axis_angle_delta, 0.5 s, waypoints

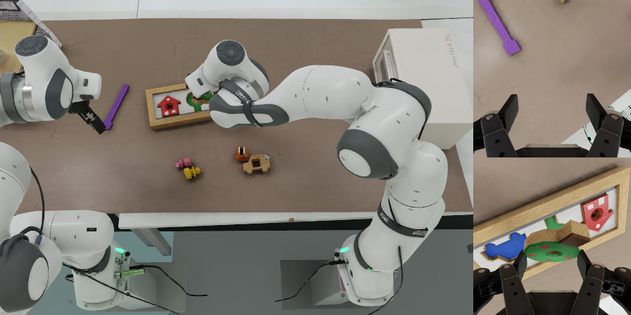R 486 86 123, 28 26 -92, 12 95 30, 66. L 332 400 200, 1 -4 -100, -71 -71 2, 78. Camera -241 -13 1200, 42 0 -91, -1 -100 0

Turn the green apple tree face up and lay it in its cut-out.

right position: 2.3 1.7 -2.7; rotation: -0.09 -0.58 0.81 27.6; gripper: 2.6
left position: -0.3 1.0 0.8; rotation: 0.92 0.12 0.37 2.9; gripper: 7.7
